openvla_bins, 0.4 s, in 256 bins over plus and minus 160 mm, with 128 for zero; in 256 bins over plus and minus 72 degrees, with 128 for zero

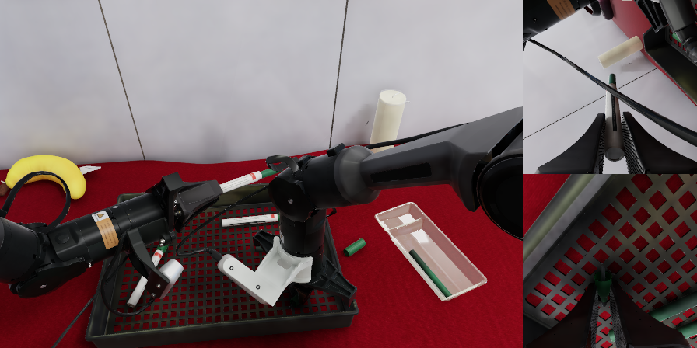R 59 181 612, 5 74 67, -76 -40 50, 9. L -70 27 554, 79 -31 52, -34 48 81, 13. Camera 570, -3 -73 -69

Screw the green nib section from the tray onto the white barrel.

128 95 105 132 126 133 0 128 127 128 76 149 95 0
